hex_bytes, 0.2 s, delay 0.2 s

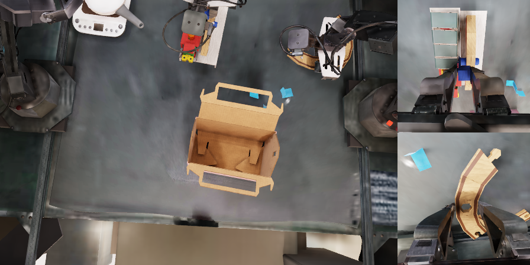R 328 865 370, -3 100 4, 10 -4 99, 34. L 25 771 454, 2 100 1, 98 -2 -20, 17. Camera 928, 1 98 20, 100 -1 0

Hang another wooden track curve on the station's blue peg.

89B8157F374E96A8F0FFF800800800800800800FFF
